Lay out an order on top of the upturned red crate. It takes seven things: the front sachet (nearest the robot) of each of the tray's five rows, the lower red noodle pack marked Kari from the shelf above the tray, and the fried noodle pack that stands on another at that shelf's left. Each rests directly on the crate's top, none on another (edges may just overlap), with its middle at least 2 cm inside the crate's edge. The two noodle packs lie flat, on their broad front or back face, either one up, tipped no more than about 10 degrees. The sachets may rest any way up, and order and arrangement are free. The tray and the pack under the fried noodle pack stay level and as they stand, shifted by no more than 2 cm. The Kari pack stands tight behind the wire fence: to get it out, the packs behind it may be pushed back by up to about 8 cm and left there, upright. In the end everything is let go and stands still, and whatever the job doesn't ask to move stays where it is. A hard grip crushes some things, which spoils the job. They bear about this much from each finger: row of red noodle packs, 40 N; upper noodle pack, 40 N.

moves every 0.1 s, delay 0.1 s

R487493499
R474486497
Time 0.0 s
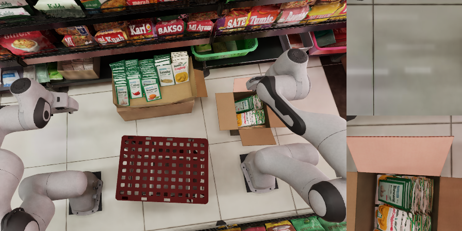C574 R607742353498600499599502512078e622658239 L371746325500600496599500513078e384657213

R461479496
R464481494
R462479492
R462478491
R458476490
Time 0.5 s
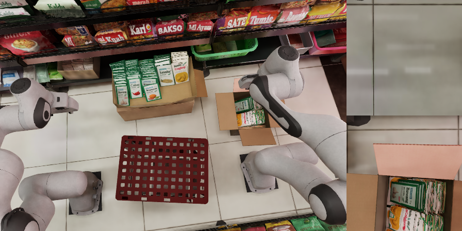C574 R596737353499600501599501513078e622658239 L371746325500600496599500513078e384657213

R466480491
R465480491
R464480491
R459478491
R466482492
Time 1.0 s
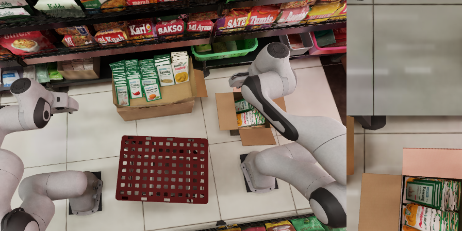C574 R583729352499600501599501513078e622658238 L371746325500600496599500513078e384657213

R463483493
R461483493497501501500
R455483494497501501500
R462487495497501501500
R460489496497501501500
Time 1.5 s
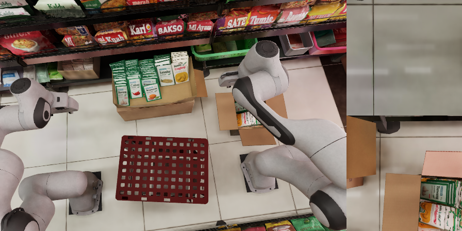C574 R570721349498600503599501513078e621658239 L371746325500600496599500513078e384657213

R458490496497502501500
R453489495497502501500
R461491495497501500500
R459492494497501500491
R457493494498501501491
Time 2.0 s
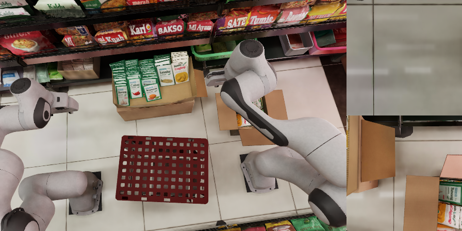C574 R556717348498600505599501513073e619656243 L371746325500600496599500513078e384657213

R451493493
R460495495
R457497495498501501495
R455499495499501501495
R450500495
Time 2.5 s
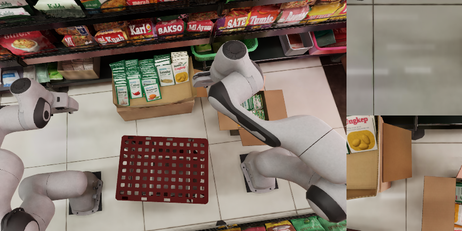C574 R544714346498600506599501513065e617655246 L371746325500600496599500513078e384657213

R458501496500501501500
R456502497501501501493
R455503498502501501493
R450504497
R460504498502501500505
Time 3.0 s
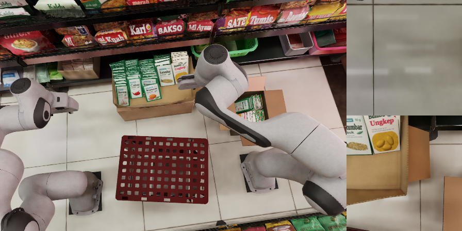C574 R528713343497600508599502513053e613653252 L371746325500600496599500513078e384657213

R459505499503500499492
R457506500503500499492
R452506499504501499500
R460506500503501500505
R458506500503501500492
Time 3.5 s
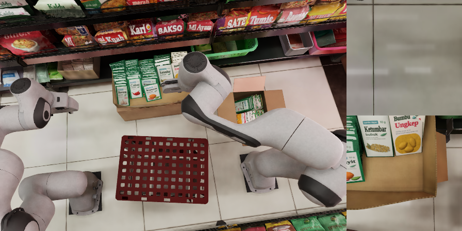C574 R513714340497599513599501513046e608652259 L371746325500600496599500513078e384657213

R456506501503500500492
R453506500503500500500
R459506500502500500505
R462506501502501500493
R467505503502501500493
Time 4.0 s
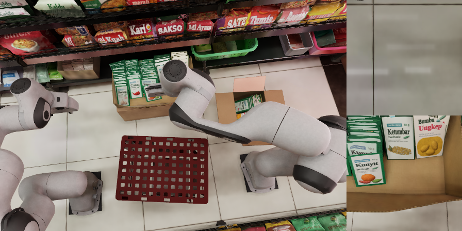C574 R499716338498599517599500514035e604652268 L371746325500600496599500513078e384657213

R470504503
R473504502
R476504501501501501500
R480504500
R482504500
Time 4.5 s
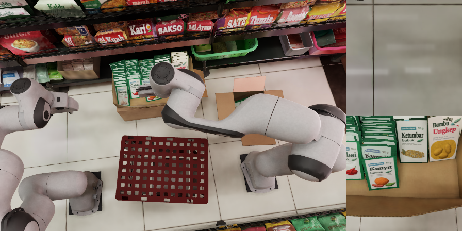C574 R491716338497598519599500514030e600653276 L371746325500600496599500513078e384657213

R484503500
R484503500501500500500
R484503500
R487504500
R490504500
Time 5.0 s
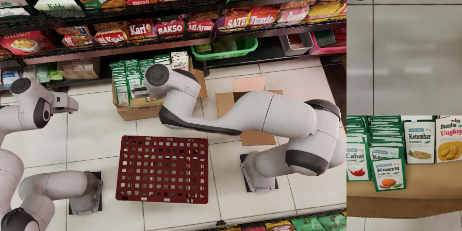C574 R487716337497598520599501514030e598653280 L371746325500600496599500513078e384657213

R493504500
R495503501
R496502500
R496502500
R497502500
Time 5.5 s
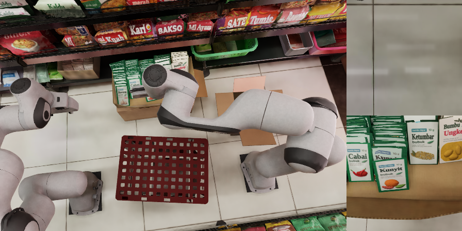C574 R485717338496598520599501514030e597654282 L371746325500600496599500513078e384657213

hold
hold
hold
R502499499
R502499499
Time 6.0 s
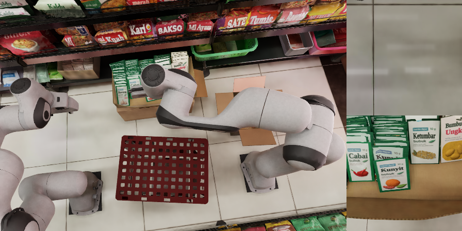C574 R484718338497598520599500514030e597654283 L371746325500600496599500513078e384657213

hold
hold
hold
hold
hold
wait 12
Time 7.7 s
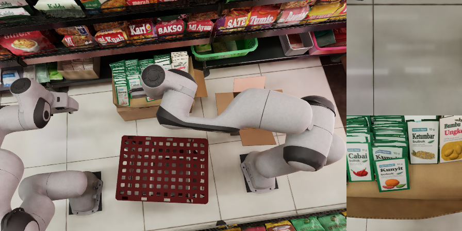C574 R484717337497598520599500514030e597654283 L371746325500600496599500513078e384657213

hold
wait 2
R496514502503499500493
R493529503506498500493
R490539504508497500500
R486548502508496501496
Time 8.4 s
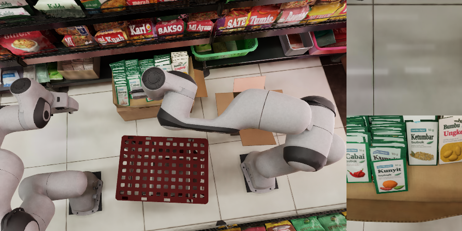C574 R485720338498597523599498514021e597654283 L371746325500600496599500513078e384657213

R482551501507495501494
R481549502506495502500
R482538502504496502506
R483532502503497502494
R484527503503497502494
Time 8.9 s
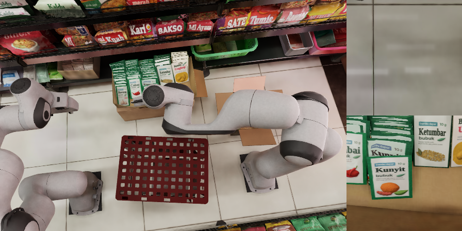C574 R483736338497595532598496519014e594655287 L371746325500600496599500513078e384657213

R484524503504497502500
R485523502503497502500
R486521501502498502500
R486519501
R487517501501498502500
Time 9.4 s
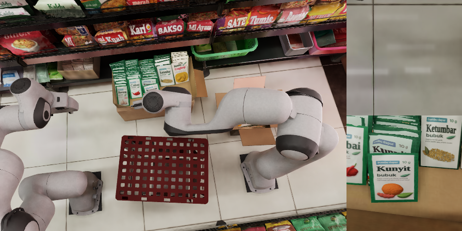C574 R482742339497593536598495521010e592657290 L371746325500600496599500513078e384657213

R487517501502498502500
R487517501502498502500
R487516500
R488513500
R488510500
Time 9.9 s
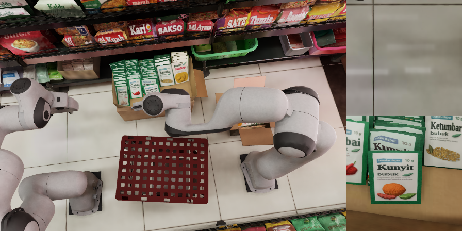C574 R481745339496592539597495522010e591657292 L371746325500600496599500513078e384657213

R489508500
R489507500
R489507500
R490507500
R492505501
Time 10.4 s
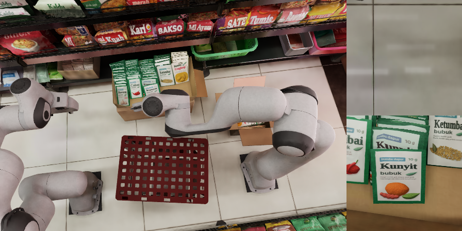C574 R480747339495592539597495523010e591658293 L371746325500600496599500513078e384657213

R494502502
R496499502
R498497502
R500497501
R501498500
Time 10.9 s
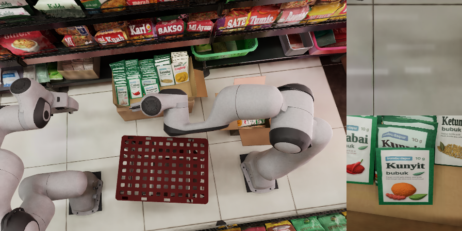C574 R477748340494592538597497523010e589659295 L371746325500600496599500513078e384657213

R502499499
R503499499
R503499499
R503499499
R503499500
R503499500
R503499500
R503499500
R502499499
R502499499
R502499499
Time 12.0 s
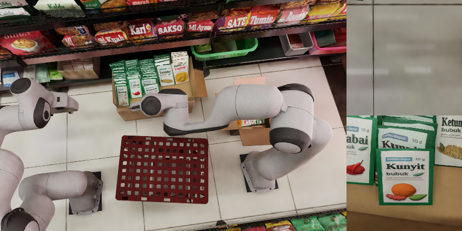C574 R477748340494592538597497523010e589659295 L371746325500600496599500513078e384657213

R502499499
hold
R496501513505500500500
R490504527509500501500
R484507540511500502500
R483508532507501502500
R477512535507501503500
R473514538508501503500
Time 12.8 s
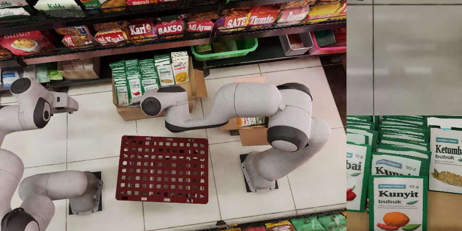C574 R477747349494587550597493523010e588660297 L371746325500600496599500513078e384657213

R470516544510501504500
R474515534506501503500
R474520535505501503500
R475523537506501503500
R479520529505501503500
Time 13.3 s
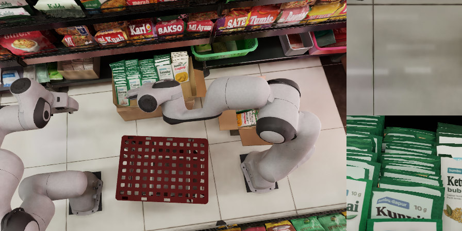C574 R472750362493580560597492523010e582665303 L371746325500600496599500513078e384657213

R482523522502501503500
R485525516
R487520511499501503500
R488515508499501503500
R489511505498500503500
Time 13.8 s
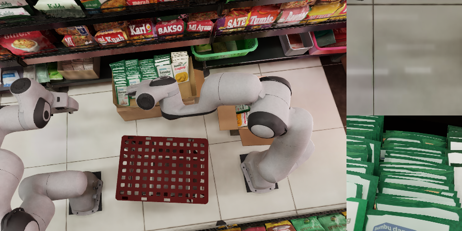C574 R469755368493577563597491522010e579670307 L371746325500600496599500513078e384657213

R489509504499500503500
R495510503499501503500
R501512502499501504500
R506513501498502504500
R511513498498502504500
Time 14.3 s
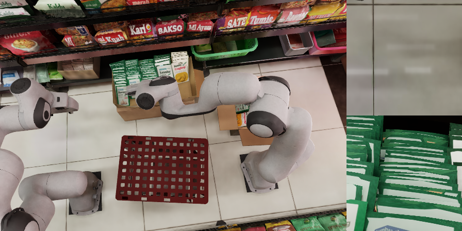C574 R469756369493577563598492521010e578670308 L371746325500600496599500513078e384657213

R514513495498503504500
R517511493499504504500
R520511491499505504500
R523513489499505504500
R522513486499504504500
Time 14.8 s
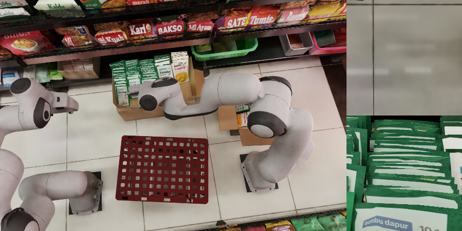C574 R471758368492577563598496517010e579670308 L371746325500600496599500513078e384657213

R521513485499503503500
R518511488499502502500
R514508492
R510506496
R508505498
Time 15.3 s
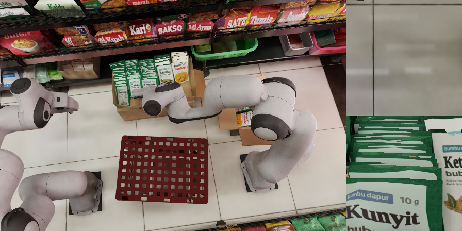C574 R475760363493577563599498513010e581667305 L371746325500600496599500513078e384657213

R502492502498500501500
R497479506
R497476498491502497509
R497476489485503493509
R499482480480504490514
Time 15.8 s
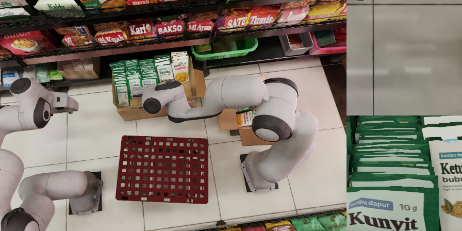C574 R475757363494579561599499512015e581666304 L371746325500600496599500513078e384657213

R499488475478504488509
R500493473477504487513
R500495473476503487508
R498499482481501491506
R496502484481501492509
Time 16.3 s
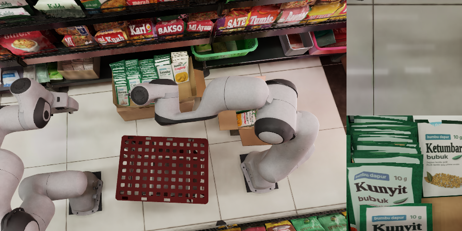C574 R477751354510590542599487506033e581666303 L371746325500600496599500513078e384657213

R495504485481501493509
R495504484481502493505
R494503488485501495500
R494502489486500496509
R494502489486500496509
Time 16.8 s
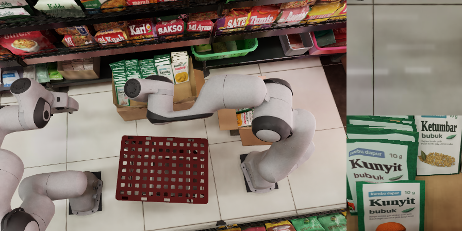C574 R477750349518594528598480504043e579668304 L371746325500600496599500513078e384657213

R495502487485500495505
R495501487485500495500
R494501486485500495500
R493501488487499497500
R492502491489499498500
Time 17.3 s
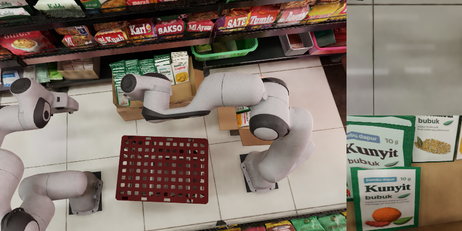C574 R478750346524595519597475504050e578669306 L371746325500600496599500513078e384657213

R493503493491498499500
R494503494492498499500
R494503494493498499500
R494502494493498499500
R494501495494498500500
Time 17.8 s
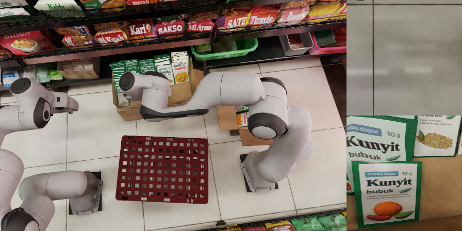C574 R478750345525596515596474505050e577670307 L371746325500600496599500513078e384657213

R496501498496499500500
R498501499
hold
hold
hold
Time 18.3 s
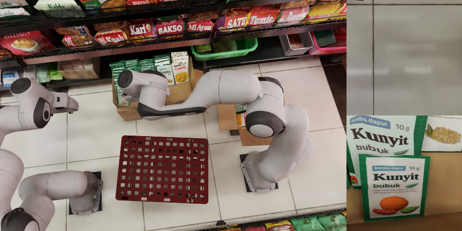C574 R476750344525596510596474507050e575672308 L371746325500600496599500513078e384657213

hold
hold
hold
hold
hold
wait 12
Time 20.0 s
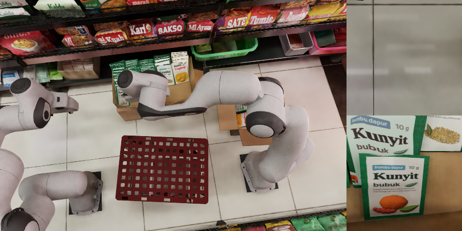C574 R476750344525596511596474507050e576672308 L371746325500600496599500513078e384657213

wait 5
R494510506498501500500
R488519511495502500500
R483528515493503500500
R476535517491503500500
R476536515492502500500
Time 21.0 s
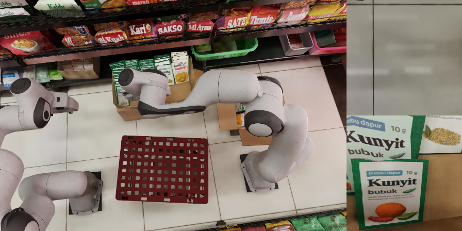C574 R477753347526596509596473506050e575674310 L371746325500600496599500513078e384657213

R479534511493501500500
R486528506495500500500
R490522503496499500500
R491513502498499501500
R491509502
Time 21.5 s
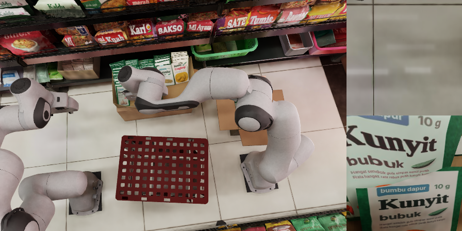C574 R474763350527596503596473504050e570680314 L371746325500600496599500513078e384657213

R495508502
R499508503
R503508503
R507508504
R511508504
R515508505
R514508504
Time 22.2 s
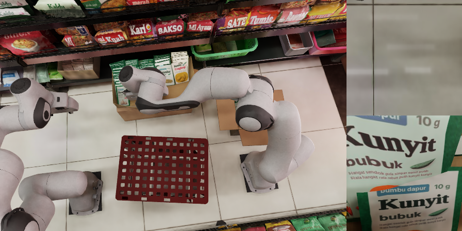C574 R475763350526596503596474504050e571680314 L371746325500600496599500513078e384657213

R512508504
R509508503498498500500
R506508502498497500500
R502498501498497500500
R499487501498498500500
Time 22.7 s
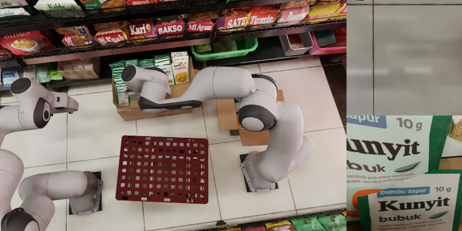C574 R477763351526597503596474504050e573678314 L371746325500600496599500513078e384657213

R500477502497493501500
R501468503496487502500
R503470505495481504500
R504476505494477505500
R506485505494475505500
